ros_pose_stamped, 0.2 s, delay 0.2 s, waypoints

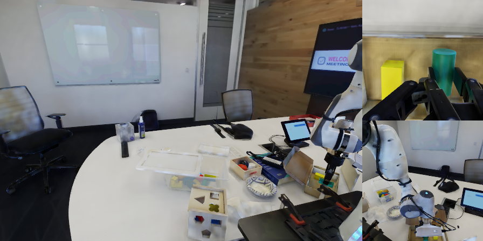R 348 -378 49, -2 2 -100, -50 86 3, 30. Camera -164 604 670, 90 -28 -35, -29 -96 2
pose: {position: {x: 0.3485, y: -0.3775, z: 0.0494}, orientation: {x: 0.262, y: -0.965, z: -0.012, w: 0.007}}
gripper: {position: 0.0295}

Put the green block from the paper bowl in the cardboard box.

pose: {position: {x: 0.3552, y: -0.3862, z: 0.0311}, orientation: {x: 0.258, y: -0.966, z: 0.000, w: 0.002}}
gripper: {position: 0.0001}
